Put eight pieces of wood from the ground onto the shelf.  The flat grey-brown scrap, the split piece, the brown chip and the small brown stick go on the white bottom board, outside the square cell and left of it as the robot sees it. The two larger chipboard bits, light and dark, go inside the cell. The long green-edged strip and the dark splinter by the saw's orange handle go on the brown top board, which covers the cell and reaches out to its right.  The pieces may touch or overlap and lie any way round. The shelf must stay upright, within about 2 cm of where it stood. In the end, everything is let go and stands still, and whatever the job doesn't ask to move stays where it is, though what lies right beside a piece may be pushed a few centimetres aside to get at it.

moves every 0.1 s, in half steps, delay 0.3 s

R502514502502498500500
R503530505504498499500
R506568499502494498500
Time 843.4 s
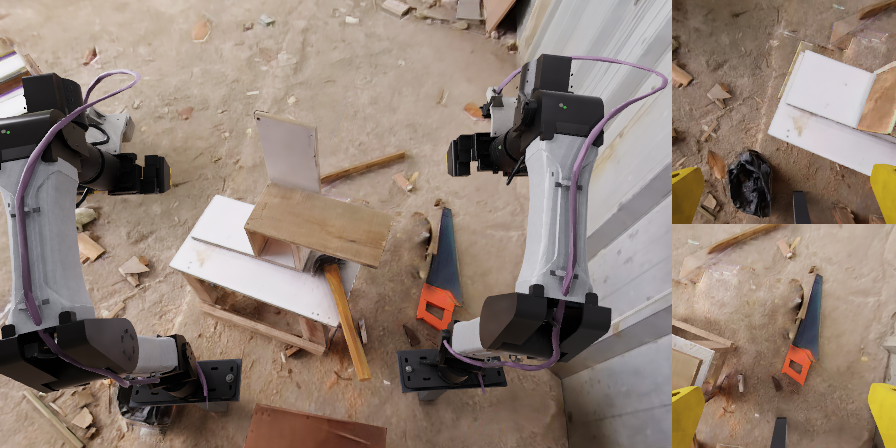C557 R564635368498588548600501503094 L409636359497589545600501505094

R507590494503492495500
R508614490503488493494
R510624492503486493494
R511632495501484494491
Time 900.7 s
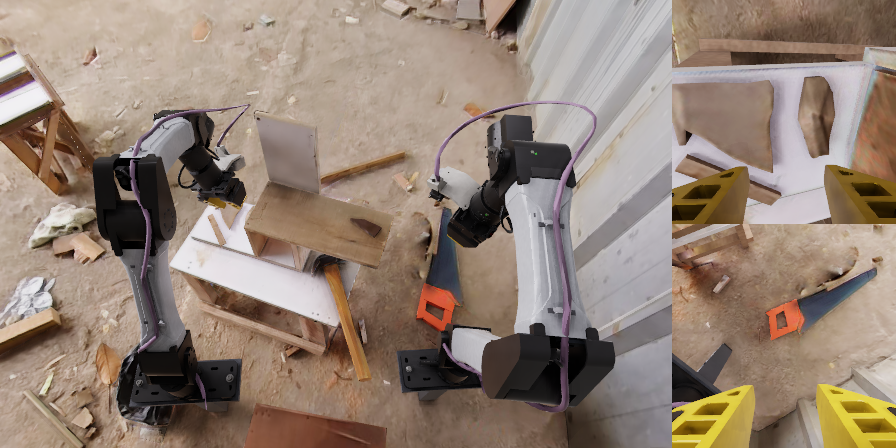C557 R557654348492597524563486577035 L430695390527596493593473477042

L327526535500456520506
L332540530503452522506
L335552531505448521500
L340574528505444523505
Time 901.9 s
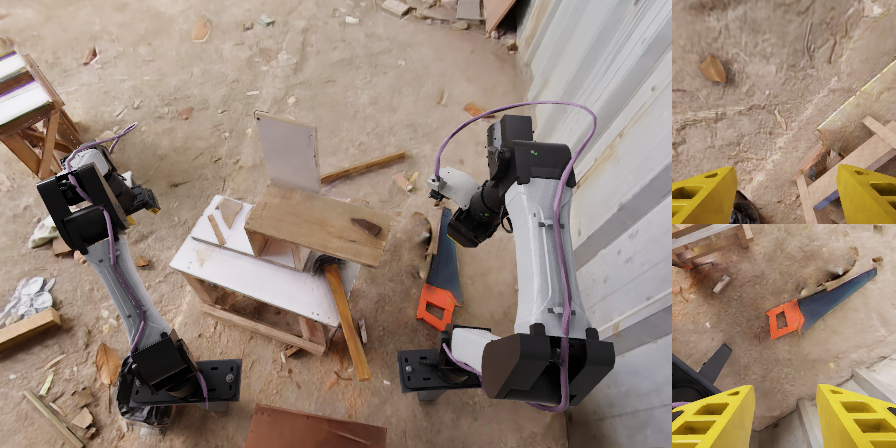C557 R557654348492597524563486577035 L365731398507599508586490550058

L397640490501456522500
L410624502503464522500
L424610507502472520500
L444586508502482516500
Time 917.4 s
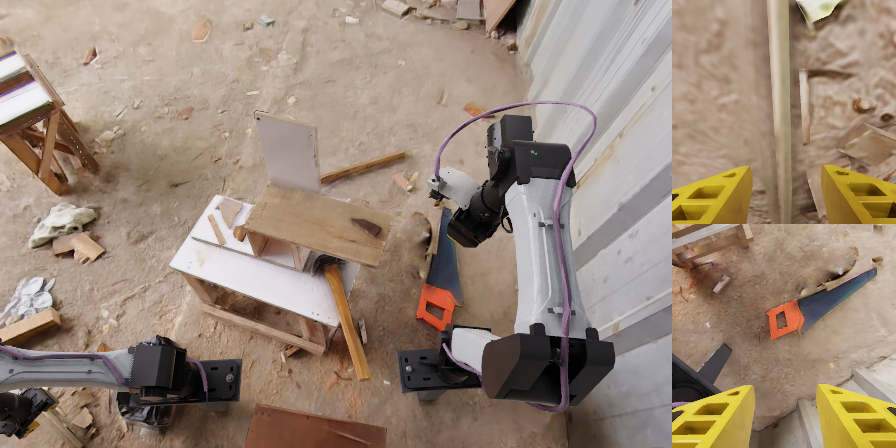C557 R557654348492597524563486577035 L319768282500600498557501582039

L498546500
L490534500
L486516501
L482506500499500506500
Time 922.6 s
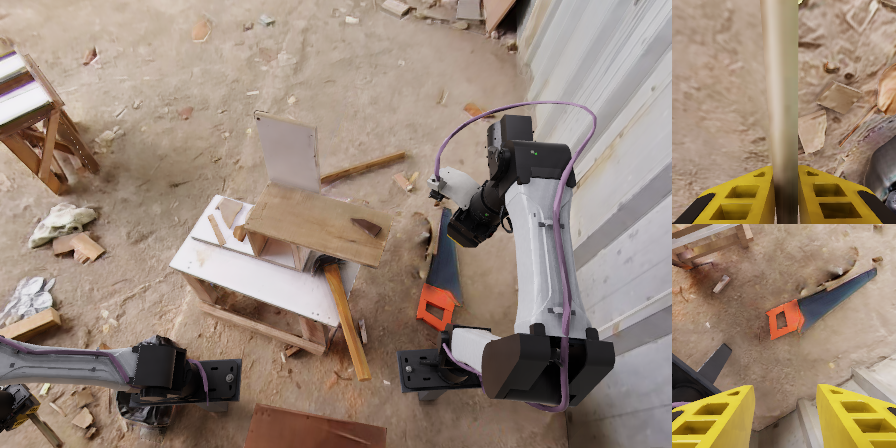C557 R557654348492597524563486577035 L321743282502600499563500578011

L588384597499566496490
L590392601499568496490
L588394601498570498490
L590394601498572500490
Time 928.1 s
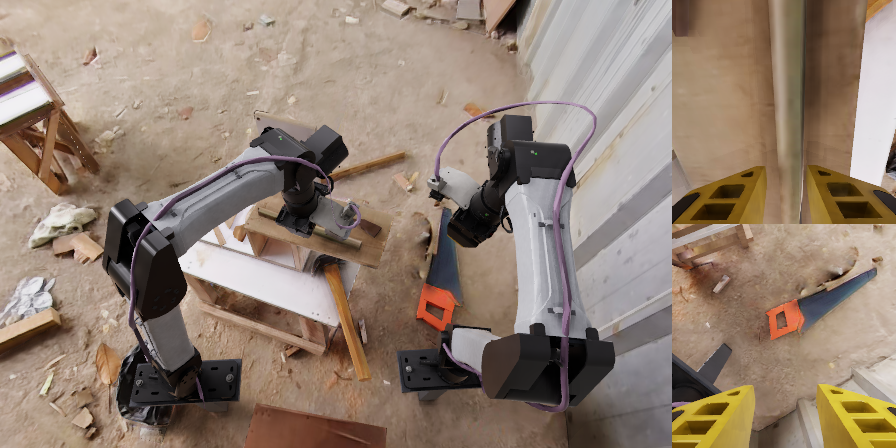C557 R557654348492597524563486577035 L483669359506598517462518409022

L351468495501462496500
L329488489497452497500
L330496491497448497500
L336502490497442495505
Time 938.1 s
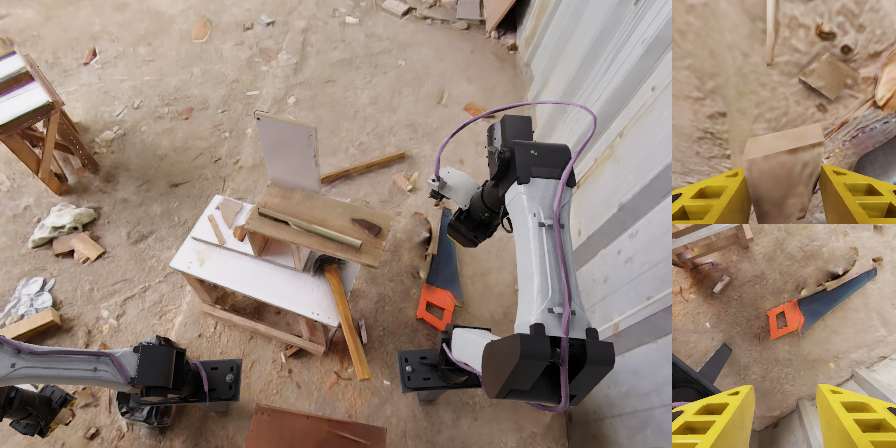C557 R557654348492597524563486577035 L337757282502600499544501590037

L515368568497534513490
L534396603497550513490
L542418622497560513490
L544434632496566517490
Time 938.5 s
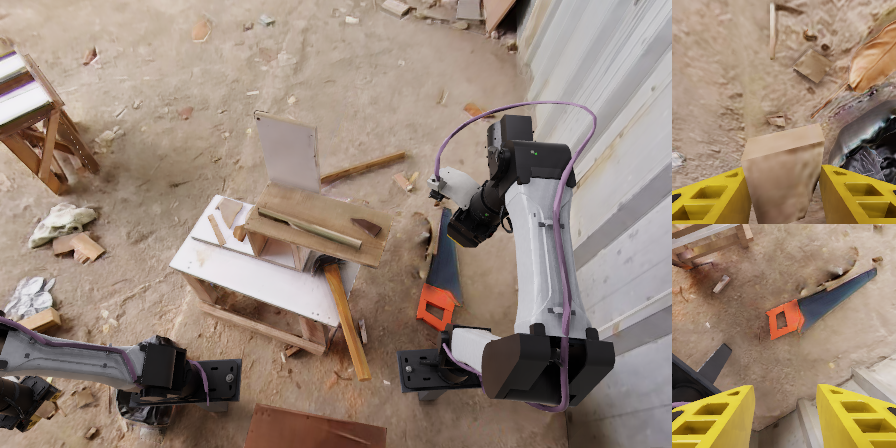C557 R557654348492597524563486577035 L336735286495600497551505586037

L541438634497570521490
L536440633497574525490
L528438633498576529490
L529440631501578533490
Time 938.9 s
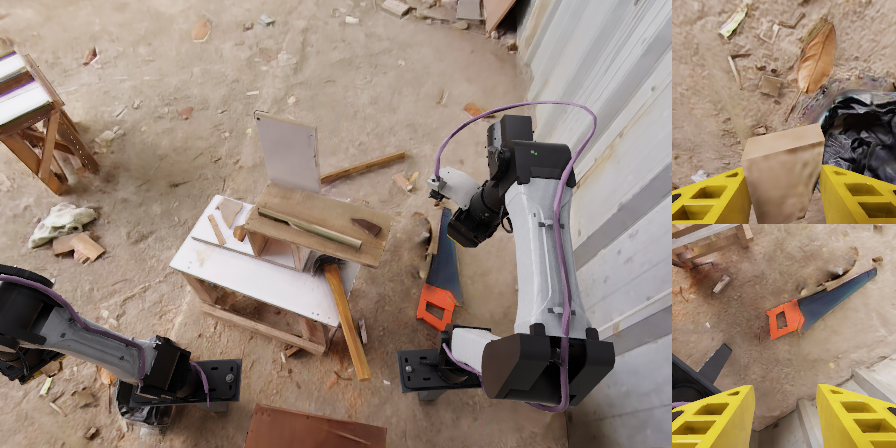C557 R557654348492597524563486577035 L344721308486599500577511563037

L535442629503580532490
L544444623506580534490
L548442620508582535490
L561444615510582537490
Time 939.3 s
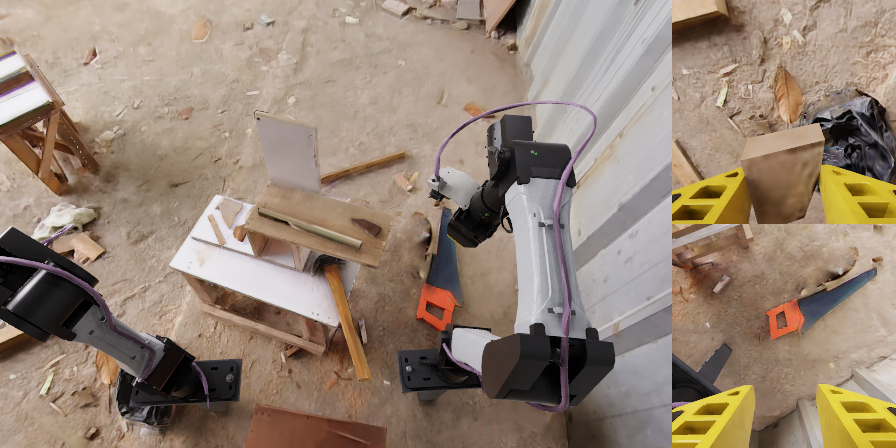C557 R557654348492597524563486577035 L353711329474596509594523525037

L568446612514584536490
L584450602517584537490
L597452595521586536490
L611458582524586535490
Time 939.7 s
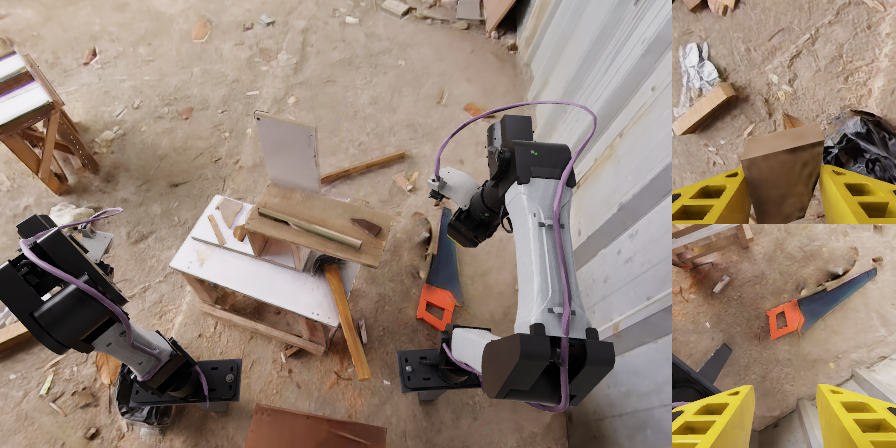C557 R557654348492597524563486577035 L364703347467591525591538484037

L619458574528586533490
L627458564534584533490
L634456558540584532490
L642452548546582531490
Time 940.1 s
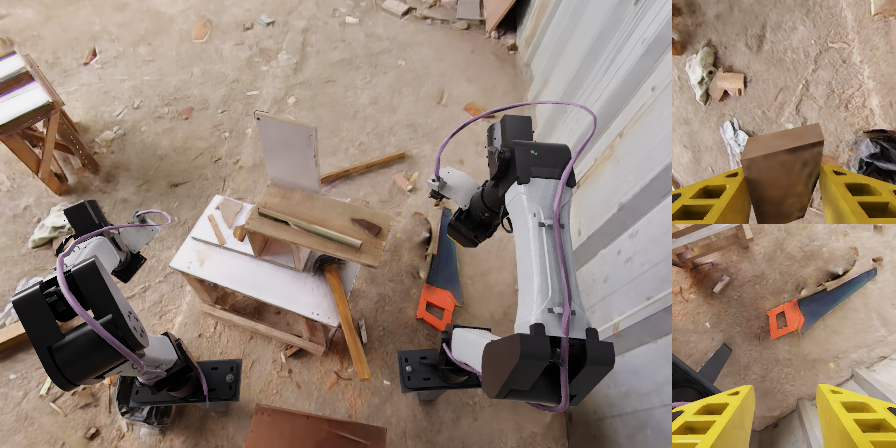C557 R557654348492597524563486577035 L383698356469583545568553450037

L647446541549578528490
L652444529550574523490
L655444516551568519490
L652450501546558512490
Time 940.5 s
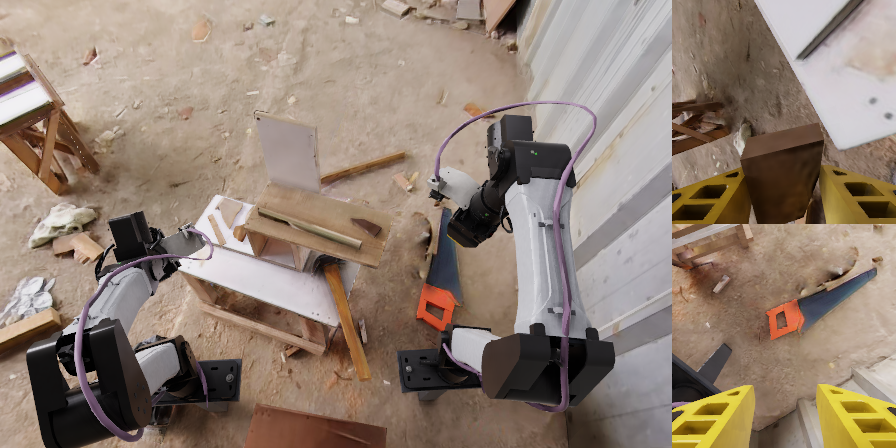C557 R557654348492597524563486577035 L406695360483571569533570436037

L643458490543550509490
L634462484537538502490
L625466482532530497490
L614466487527522492490
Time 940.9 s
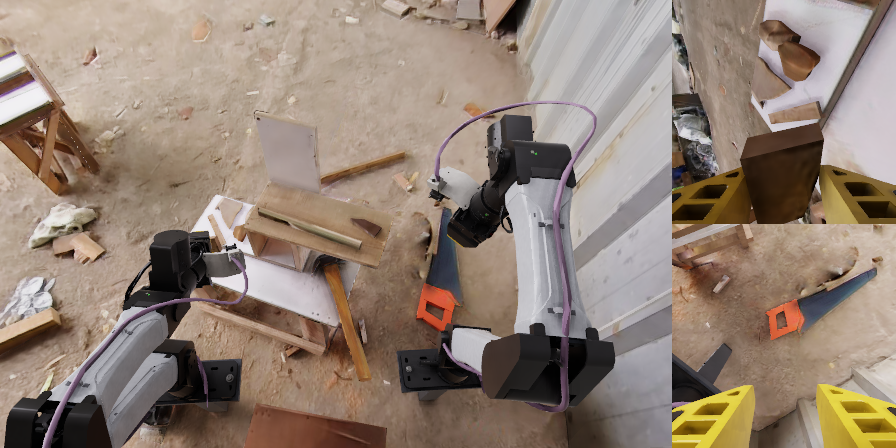C557 R557654348492597524563486577035 L434690358509555583502583445037

L603468491524514486490
L578472509521506485490
L560472521519502483490
L545468537518498482490
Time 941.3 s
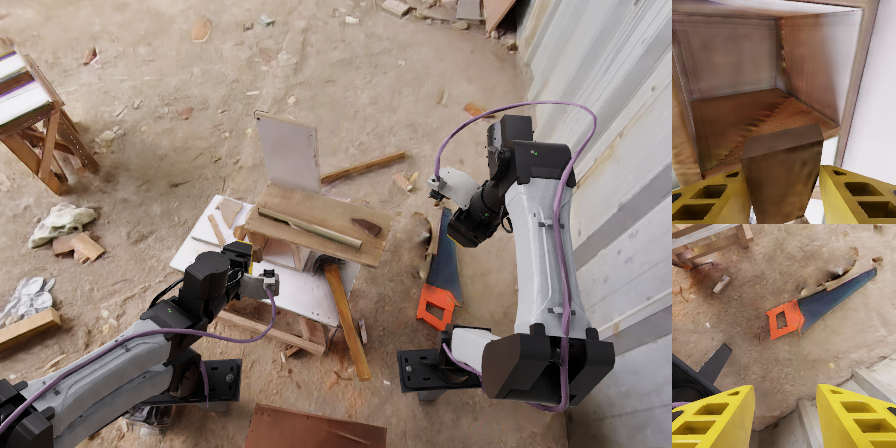C557 R557654348492597524563486577035 L455690352529548583486588454037

L545462543520496479490
L544454551523498476490
L546448559529498473490
L544442566531498473490
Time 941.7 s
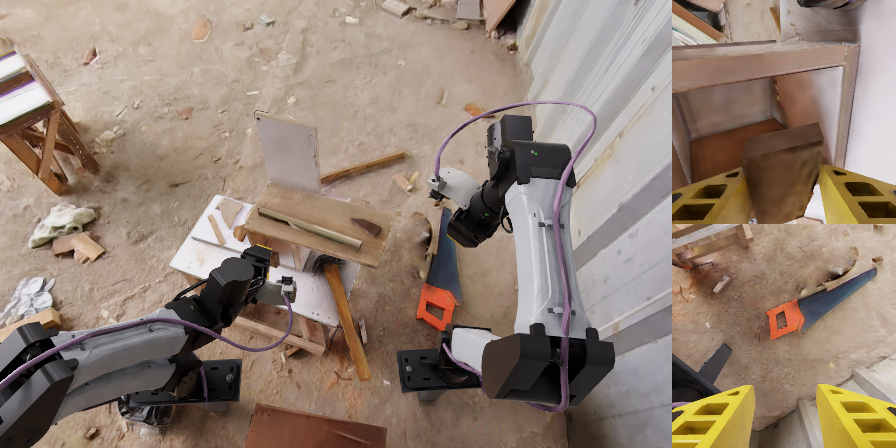C557 R557654348492597524563486577035 L461694353529549582482587455037

L542442566533500474490
L537444563533500474490
L534450560532500476490
L529470549521502483490
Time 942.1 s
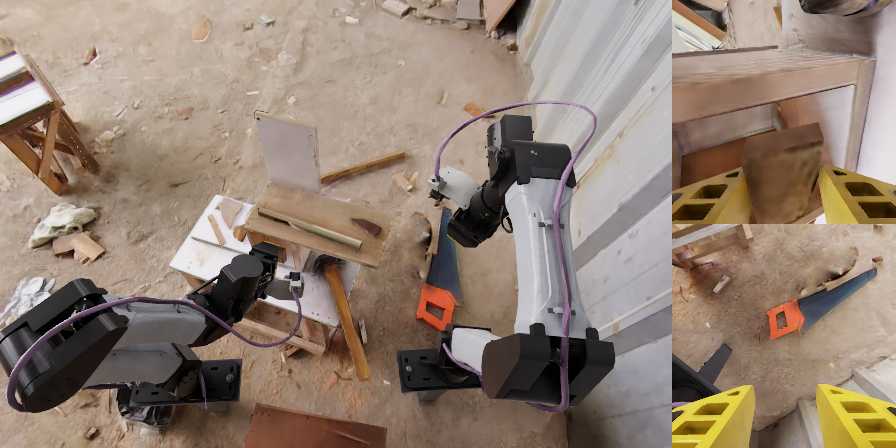C557 R557654348492597524563486577035 L464696358529545585484589458037

L524484542514502489490
L517498531507504494490
L511510522500504498490
L512502516
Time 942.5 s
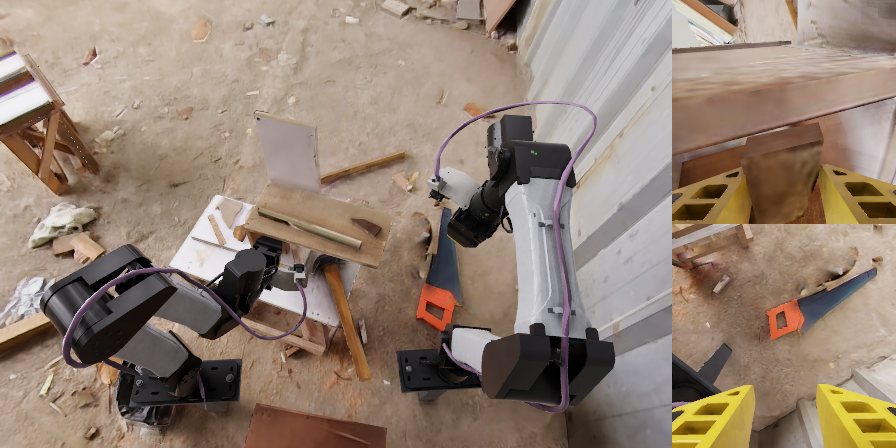C557 R557654348492597524563486577035 L465698363528541587486591462037

L516490515505502493490
L518486514506502492490
L518486514506502492490
L518486514506502492490
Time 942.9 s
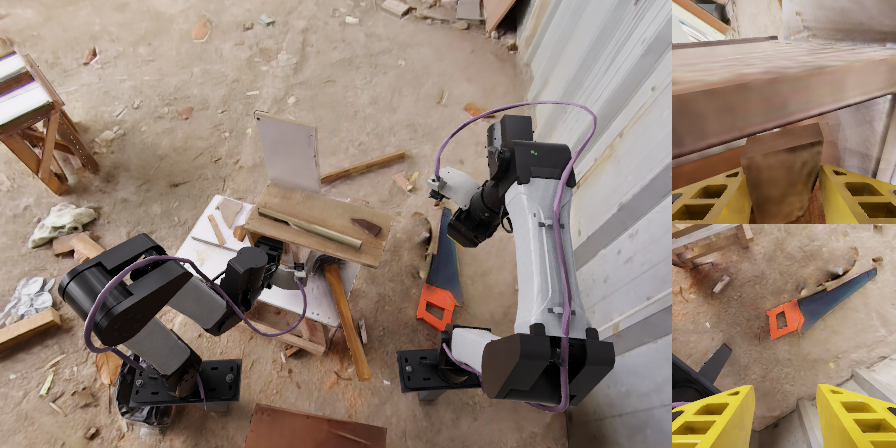C557 R557654348492597524563486577035 L464701364527543586483590460037

L518484514506502492490
L515484513506502492490
L512484510506502492490
L507490505505502495490
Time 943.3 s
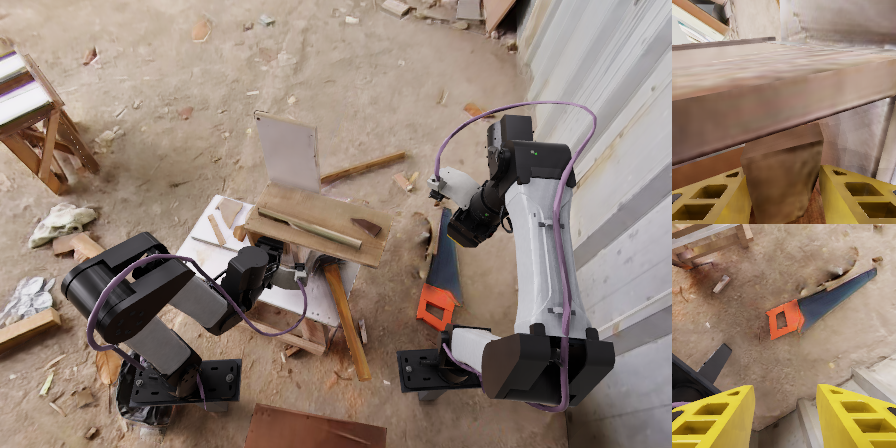C557 R557654348492597524563486577035 L465701365527544586483590460037

L504494501
hold
hold
hold
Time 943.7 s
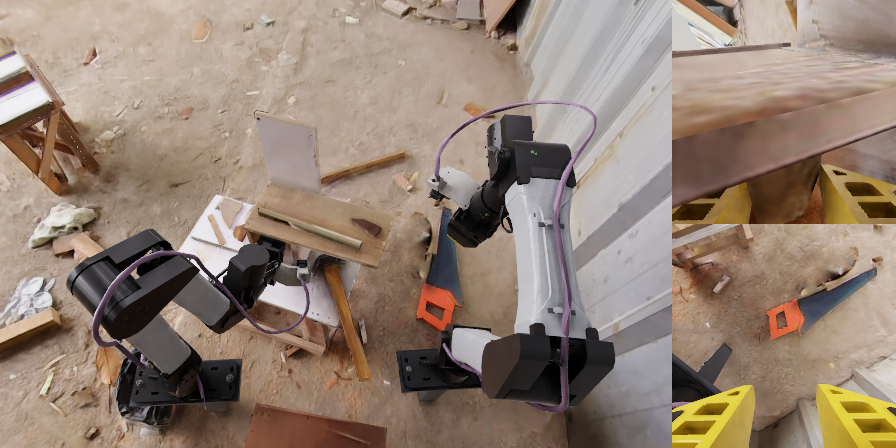C557 R557654348492597524563486577035 L466699366529540587485592463037

hold
L498502498498500500514
L498502498498500500509
L500502498498500500507
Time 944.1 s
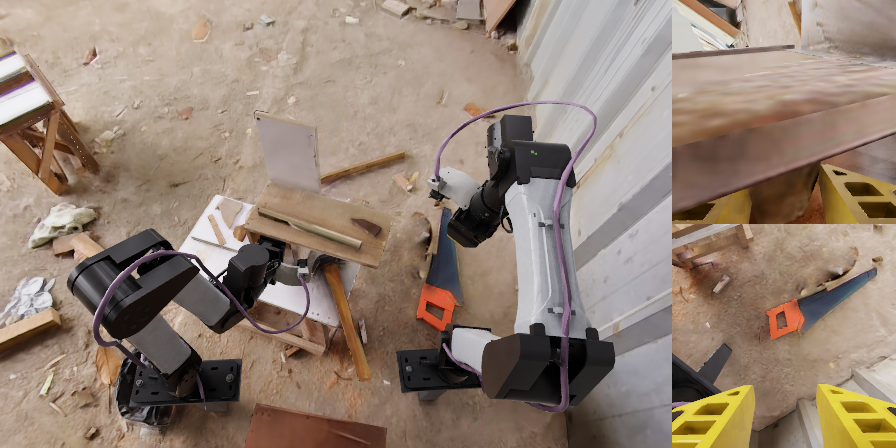C557 R557654348492597524563486577035 L466699366530540587485592463037

hold
hold
hold
hold
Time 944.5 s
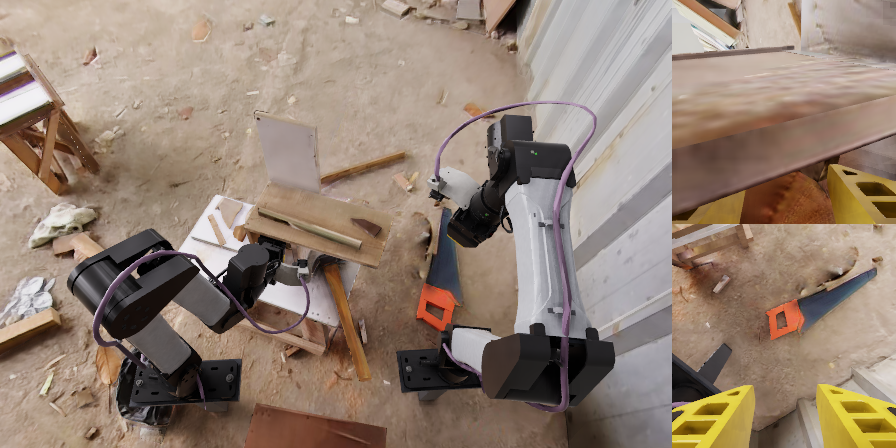C557 R557654348492597524563486577035 L467699366530540587485592463046

L491506486495498503500
L483514469489498507500
L472516447482496510500
L461524429474496514500
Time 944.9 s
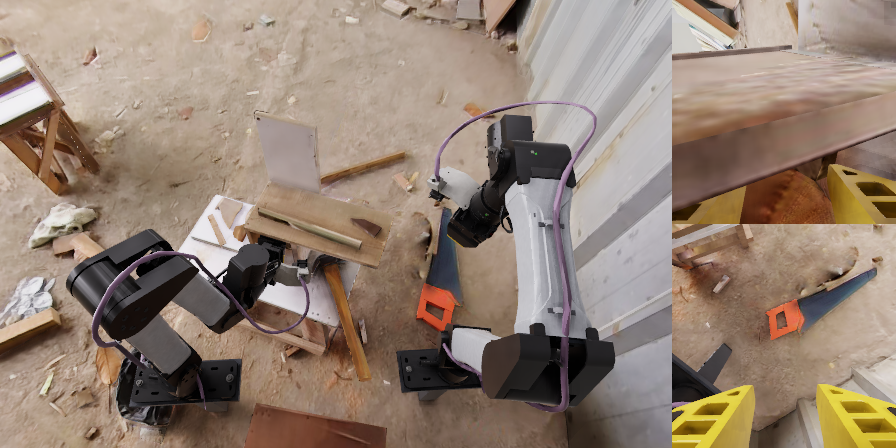C557 R557654348492597524563486577035 L466699366530541586485591462046

L459522425472492514500
L453522429472488512500
L453528439474486512500
L452532449478484511500
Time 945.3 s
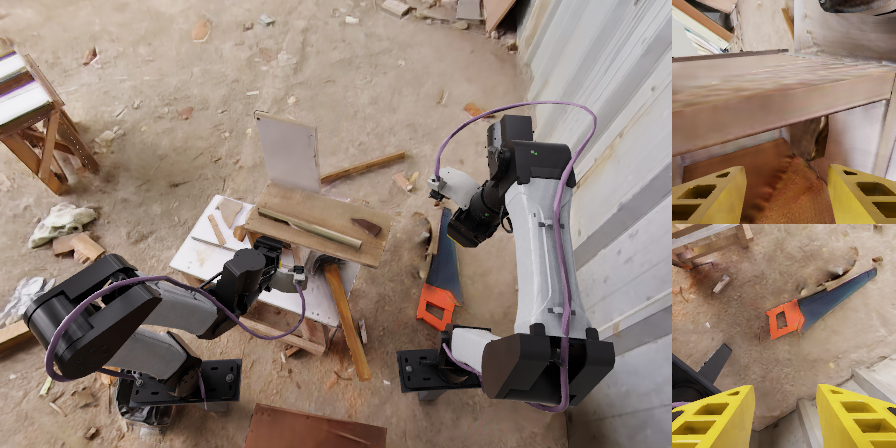C557 R557654348492597524563486577035 L465695358531544584485590459046

L450536460480482511500
L451536466482484510500
L451530474485484507500
L454526478487486507500
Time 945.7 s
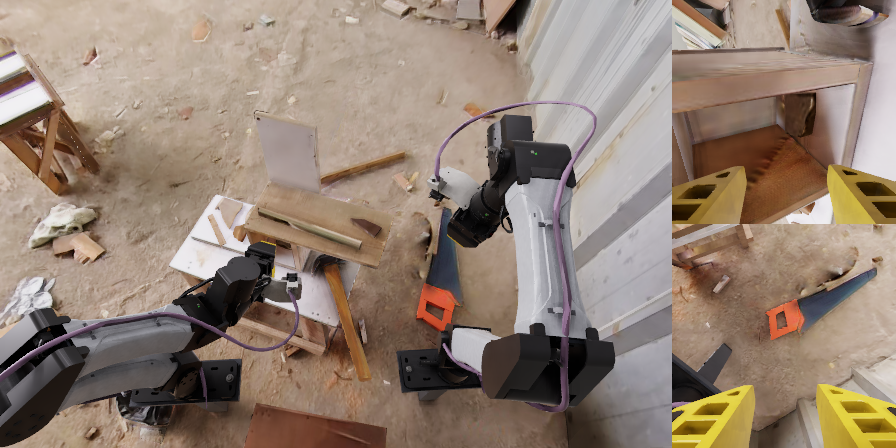C557 R557654348492597524563486577035 L462693351529549582488587453046

L447526483485484505500
L440524489484482504500
L417522504481474498500
L405518513478468493500
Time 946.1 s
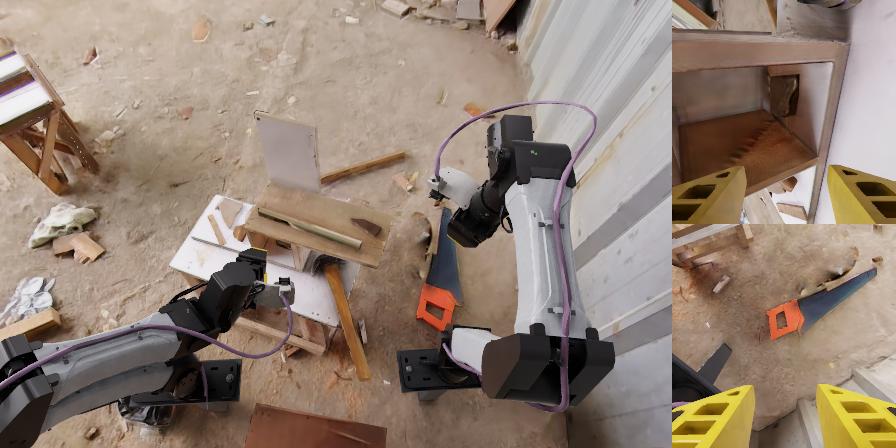C557 R557654348492597524563486577035 L457693348525552582491585449046

L396516519477462487500
L400510522477460481500
L399502525480456474500
L394494528483450469500
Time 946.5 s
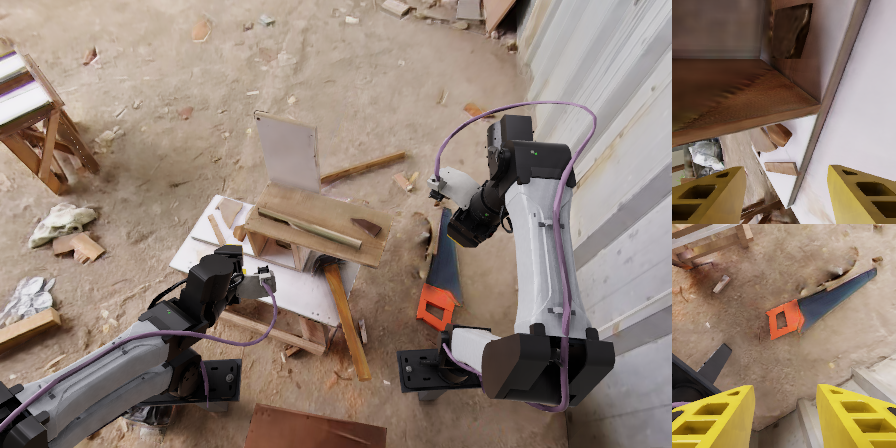C557 R557654348492597524563486577035 L441693352510555583508583444046

L388498523486442464500
L386500520487438460500
L384506512490432455500
L380506506492428455500
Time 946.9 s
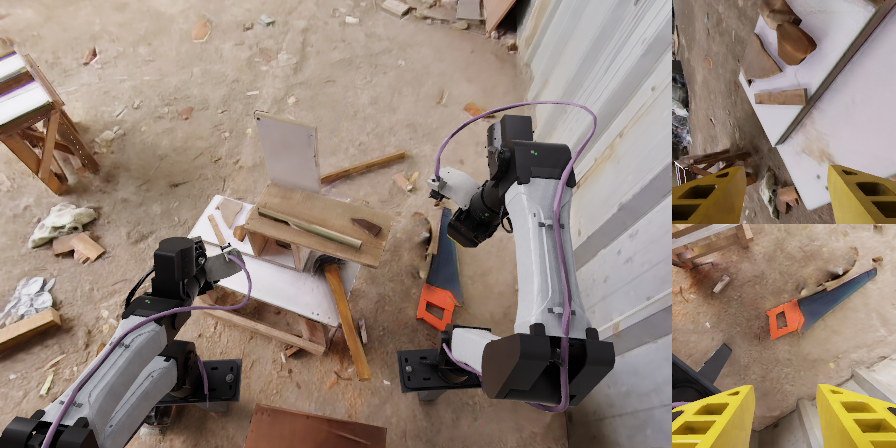C557 R557654348492597524563486577035 L420693356490562578536575445046

L385508499493426452505
L386510493494424454505
L392514483496422454500
L392518477496420456500
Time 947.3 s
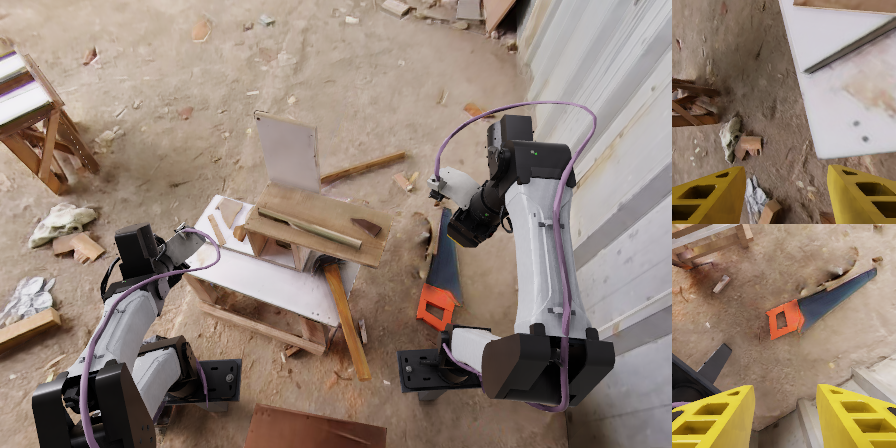C557 R557654348492597524563486577035 L398695356474572565571560462047

L398530468496418456500
L401538461496416456500
L407546453497414458500
L410552448497412460500
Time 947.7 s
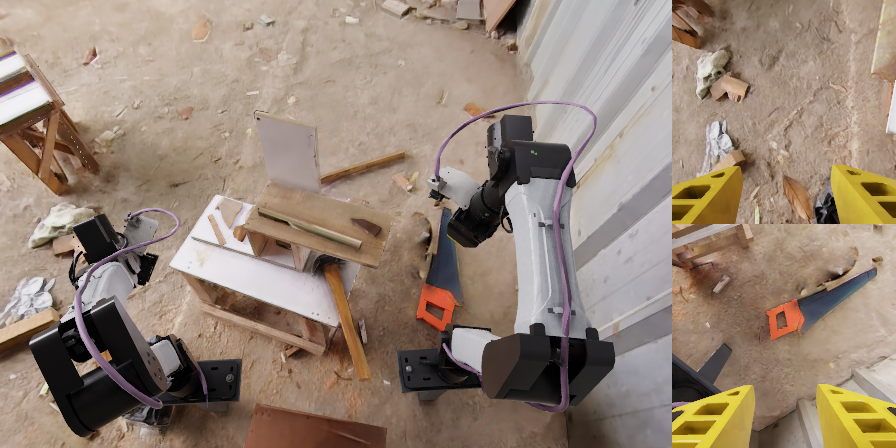C557 R557654348492597524563486577035 L379697353465579550591542497050

L417562441497410462505
L421568434498408464505
L430576426500408463500
L433578423500408465500
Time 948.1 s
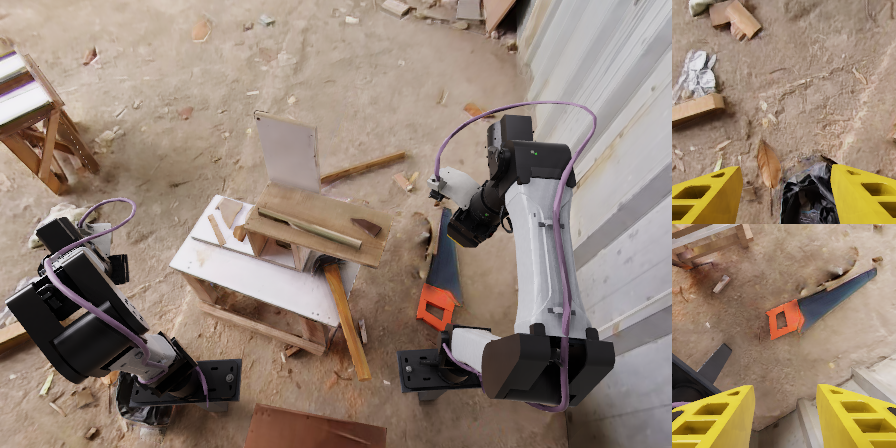C557 R557654348492597524563486577035 L365704346464587533590523537052

L441582421501408467500
L447586420501408469500
L452592416502408471500
L455596412502406471500
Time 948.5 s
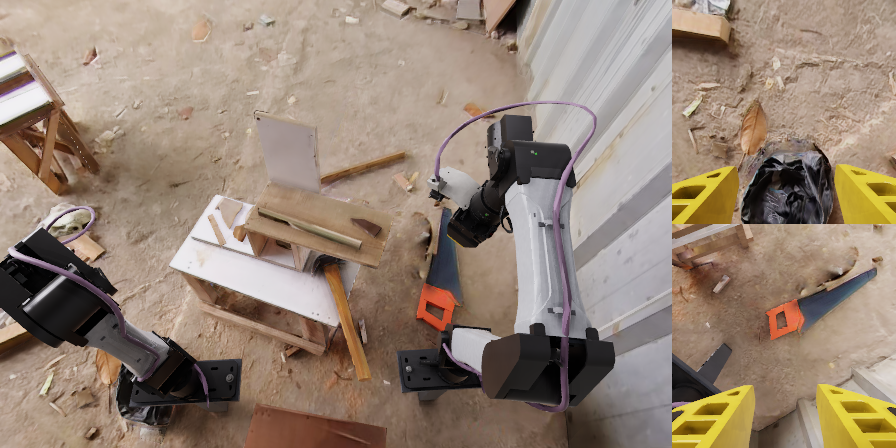C557 R557654348492597524563486577035 L354715334470594517566508574054

L457600409500408473500
L460602406500408473500
L462606404500412473505
L465610401500414473505
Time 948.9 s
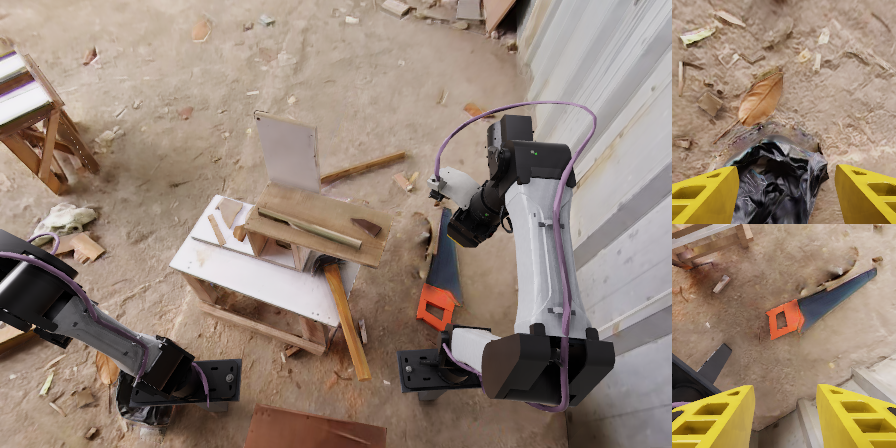C557 R557654348492597524563486577035 L346730321480598507526499597054

L465618399500418473500
L469624400502422473500
L480630418501436477500
L494632438501448479500
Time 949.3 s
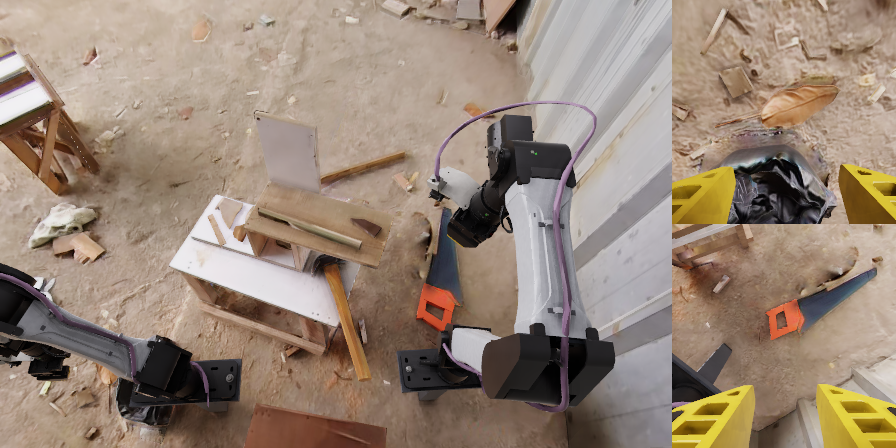C557 R557654348492597524563486577035 L337745306489599501480497598059

L513620466500470482500
L521608483501484485500
L525590492500494490500
L526582496500498490500
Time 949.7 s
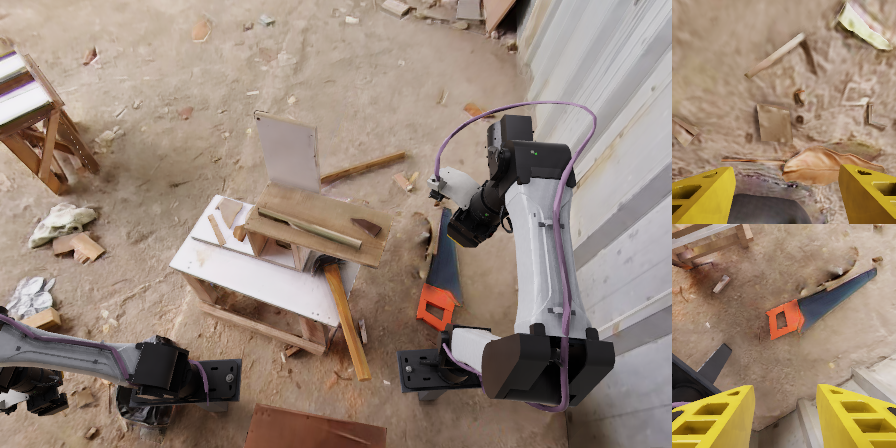C557 R557654348492597524563486577035 L330764294496600500452498587059

L528568498498500490500
L530560497498500490500
L534542496498500490500
L532532497498500490500
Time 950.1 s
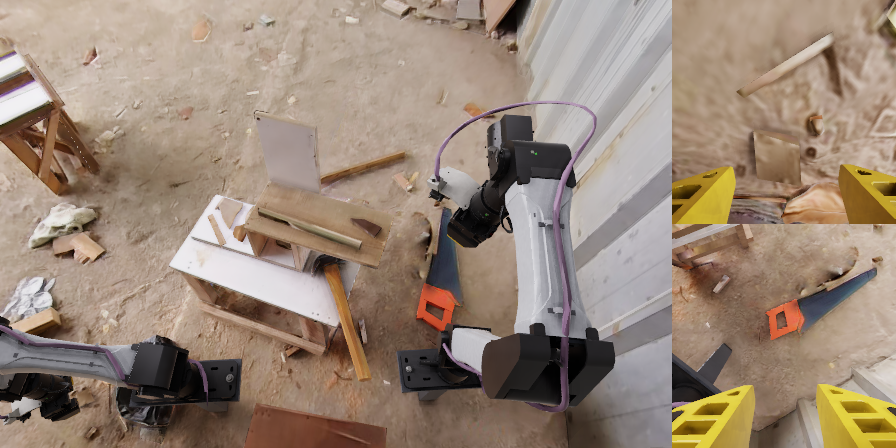C557 R557654348492597524563486577035 L329775294497600500450498587059

L532526497497500488500
L534526496497500488500
L536526496497500488500
L540528495497500486500
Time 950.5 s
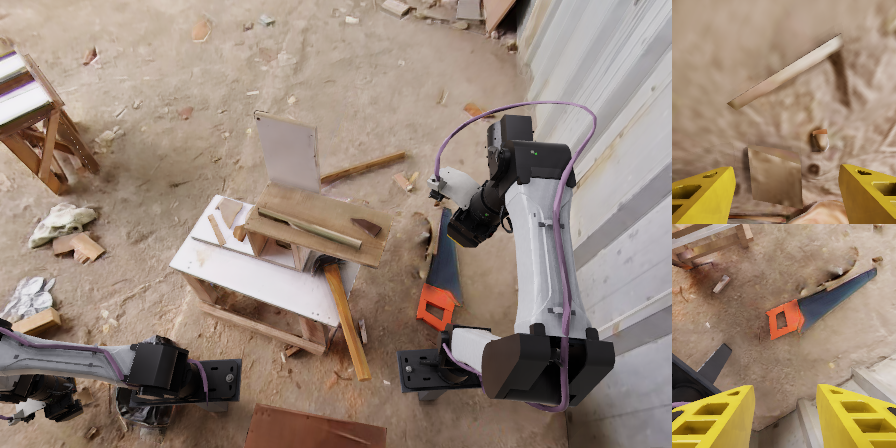C557 R557654348492597524563486577035 L329777294496600500450498586059

L538524496499500488500
L528514498498500490500
L514504499
L508500498
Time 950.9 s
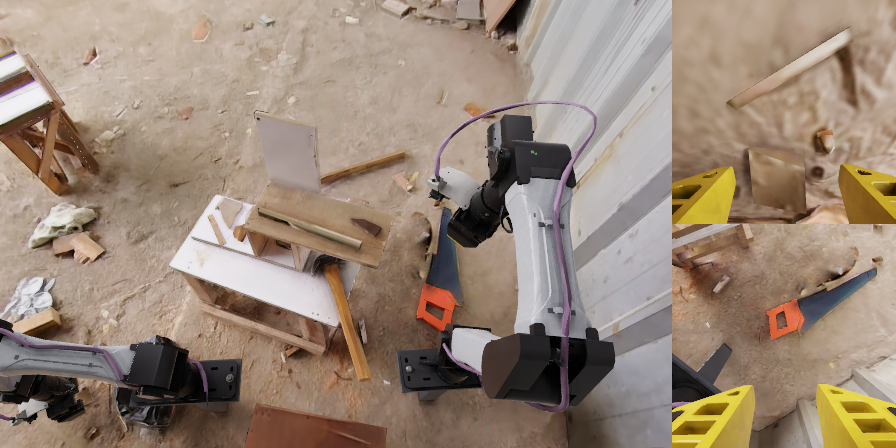C557 R557654348492597524563486577035 L332779294498600500450499586059

L505500497
L502498498
L502500500
hold
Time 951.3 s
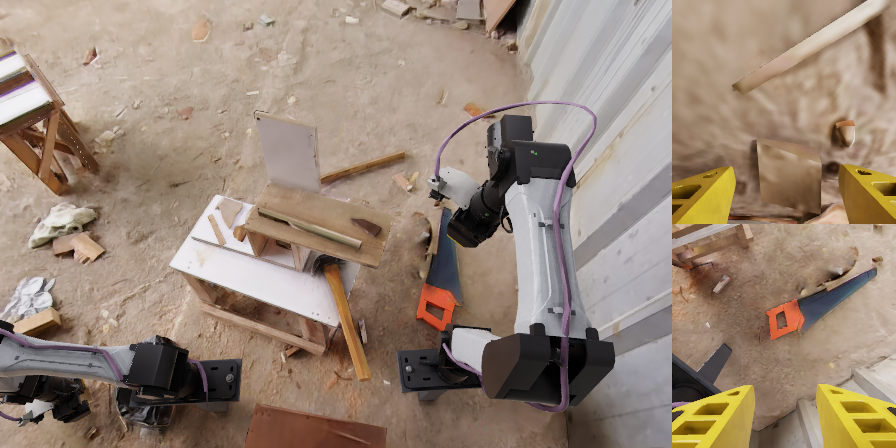C557 R557654348492597524563486577035 L333780294501600500450500586059

hold
hold
L500500498500500500462
L500500498500500500462
L500490498500500500478
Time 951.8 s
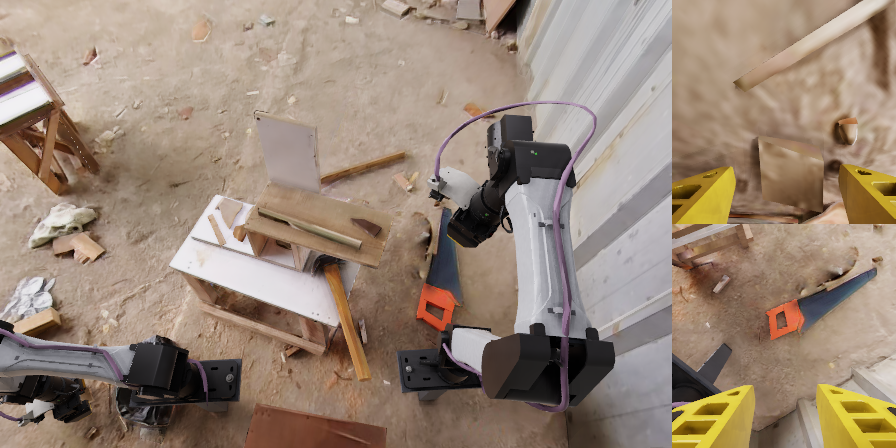C557 R557654348492597524563486577035 L334780294501600500450501586059

L498480500500500498490
L496460501500500498490
L490440500500500498490
L484408500
